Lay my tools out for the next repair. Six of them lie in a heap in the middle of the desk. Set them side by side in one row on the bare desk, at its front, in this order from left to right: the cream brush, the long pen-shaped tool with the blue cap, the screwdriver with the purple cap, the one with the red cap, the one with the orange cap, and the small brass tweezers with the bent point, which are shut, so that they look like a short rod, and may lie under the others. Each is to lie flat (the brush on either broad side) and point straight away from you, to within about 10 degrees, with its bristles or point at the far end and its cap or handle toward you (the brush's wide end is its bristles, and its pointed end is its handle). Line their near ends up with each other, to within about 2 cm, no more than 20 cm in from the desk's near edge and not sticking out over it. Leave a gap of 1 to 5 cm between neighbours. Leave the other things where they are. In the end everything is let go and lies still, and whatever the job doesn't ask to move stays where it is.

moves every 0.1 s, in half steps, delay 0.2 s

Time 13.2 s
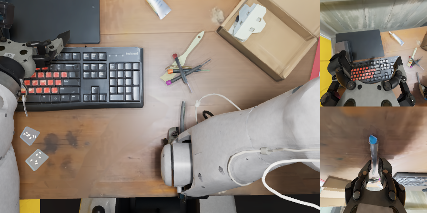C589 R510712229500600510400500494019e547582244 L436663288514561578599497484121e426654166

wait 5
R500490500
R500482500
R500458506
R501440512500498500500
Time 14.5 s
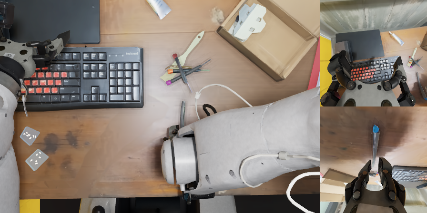C589 R510702231499600507401500489019e549573243 L436663288514561578599497484121e426654166

R507492584496482498500
R503494562500488498500
R503498562500486498500
R501502562496480498500
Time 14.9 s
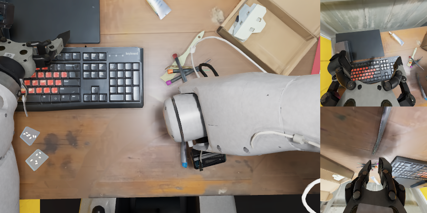C589 R510697249499600503404500472019e551566241 L436663288514561578599497484121e426654166

R504502574498482498500
R504502544498490498500
R503514532500492498500
R500524524498492498500
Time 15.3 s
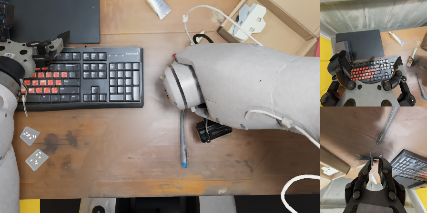C589 R511698260499600501408499461019e549567241 L436663288514561578599497484121e426654166

R502524524498494498500e499530508
R501522512e507526507
R498520502
R498518498
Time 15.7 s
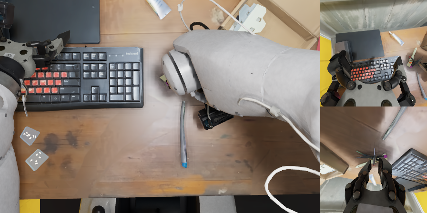C589 R511701265501600500410500456019e547571242 L436663288514561578599497484121e426654166

R500516502
R502514502
R500508500
R500508498
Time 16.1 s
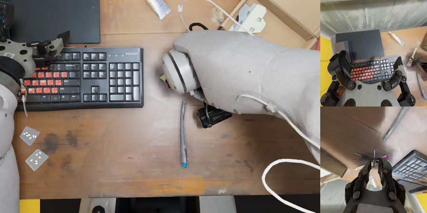C589 R511705265500600499410500456019e547575243 L436663288514561578599497484121e426654166

R500512500
R500510500
R500504500
hold
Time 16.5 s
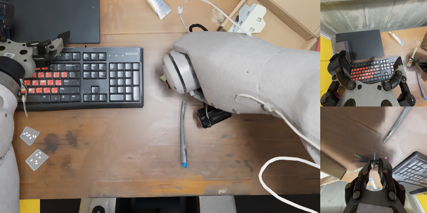C589 R511707265500600499410500456019e547576243 L436663288514561578599497484121e426654166

hold
hold
R500500500500500500481
R500500500500500500481
R500500500500500500491
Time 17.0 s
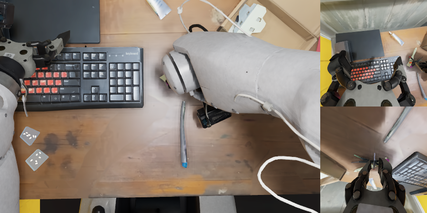C589 R511707265500600499410500456014e547577243 L436663288514561578599497484121e426654166

R500500500500500500494
R500500500500500500494
R500500500500500500494
R500498500
hold
R500490500
R500484500
R498470500
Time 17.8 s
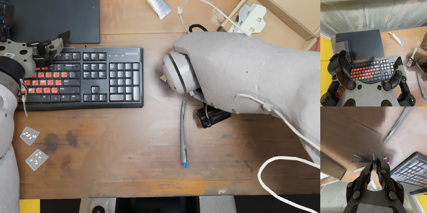C589 R511707265500600499410500456008e547576243 L436663288514561578599497484121e426654166

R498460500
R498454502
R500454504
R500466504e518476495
